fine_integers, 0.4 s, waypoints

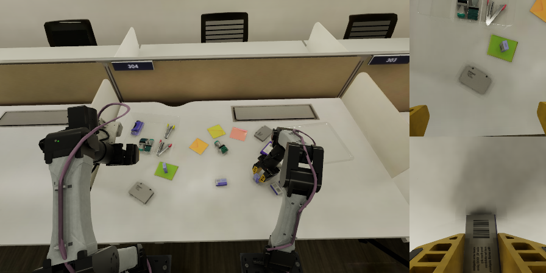R 336 -245 34, -22 40 -89, -87 -50 0, 27. L 277 271 314, 45 -2 -89, 0 -100 3, 90. Camera -82 -7 858, 62 0 -78, -2 -100 -2
33608,-24541,3393,-24606,14213,5902,2745,27719,27124,31383,30288,125,7271,9048

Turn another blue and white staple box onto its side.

33115,-24159,3631,-24388,14140,6414,5824,27721,27120,31381,30287,123,7271,9107
